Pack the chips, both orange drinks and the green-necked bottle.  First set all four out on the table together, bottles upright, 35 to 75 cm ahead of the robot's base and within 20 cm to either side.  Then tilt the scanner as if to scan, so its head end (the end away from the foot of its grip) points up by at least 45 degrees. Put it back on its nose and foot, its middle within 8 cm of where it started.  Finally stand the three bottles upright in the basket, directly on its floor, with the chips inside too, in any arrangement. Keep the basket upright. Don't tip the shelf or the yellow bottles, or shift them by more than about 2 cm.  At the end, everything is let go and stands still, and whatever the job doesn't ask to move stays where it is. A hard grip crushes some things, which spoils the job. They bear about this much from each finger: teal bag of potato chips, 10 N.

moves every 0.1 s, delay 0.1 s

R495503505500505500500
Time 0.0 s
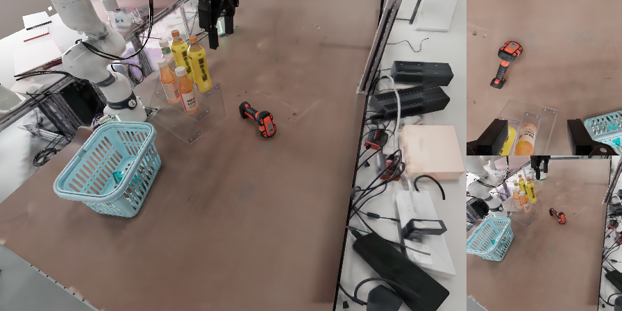C549 R488574410492600506452501412064e387521458

R489507511499511500500
R478513522498520499500
R470518530498528499500
R464523536498532499500
R464524536498534499500
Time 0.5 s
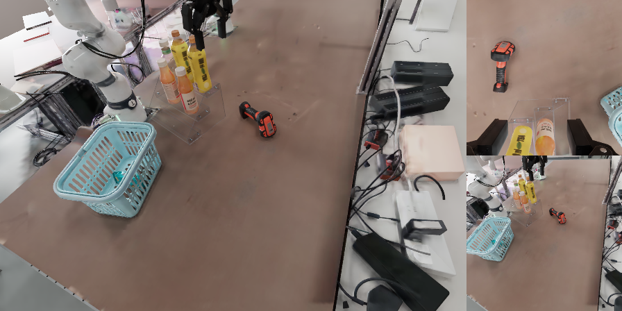C549 R478580420494600506424499435064e374517466

R464524537497535499500
R464524537497535499500
R464524536497534499500
R464524535498534499500
R464523535498534499500
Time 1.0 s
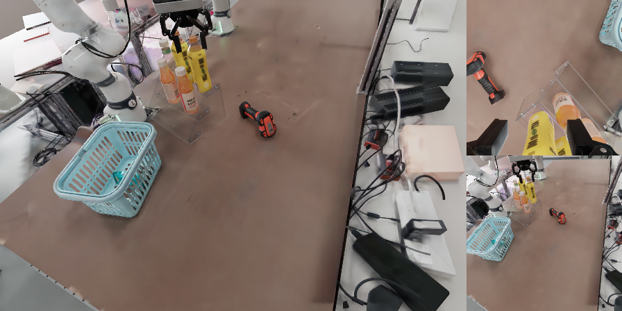C549 R458592439498600504400498496064e349517482

R464523536497535499500
R467521533497532499500
R470520530497529499500
R481518519499519499500
R490517510499509500500
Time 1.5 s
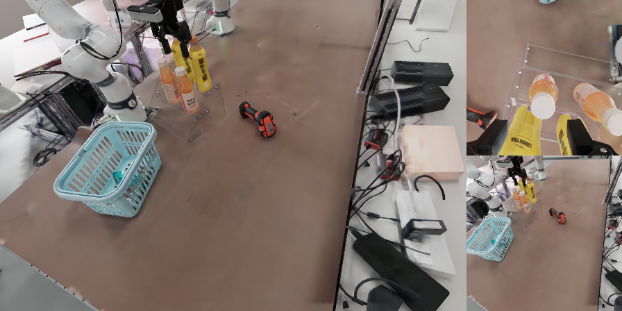C549 R441603456500600500415500552064e330526498

R498509502500504500500
R501503500
hold
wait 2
R502507497
R503514494
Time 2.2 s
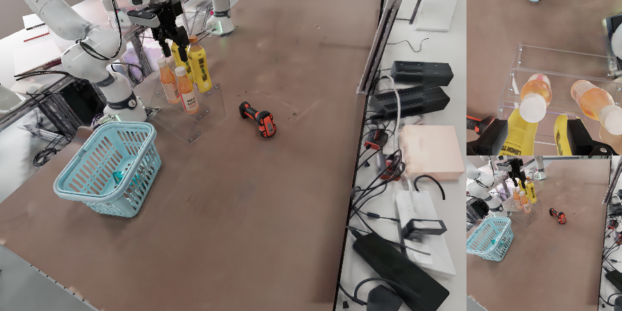C549 R440607458500600500418500557064e328528501

R503523494
R503526496
R501521498
R501514499
R501505500500500499460
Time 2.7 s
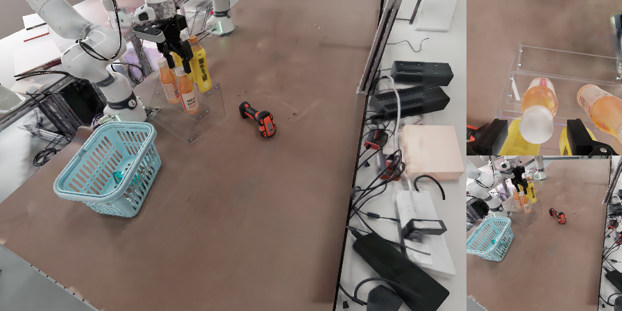C549 R440617456500600500418500557064e330526500

R501502500500500500460
R500500500500499500460
R499500500500499500460
R499500500500500500460
R499500500500500500460
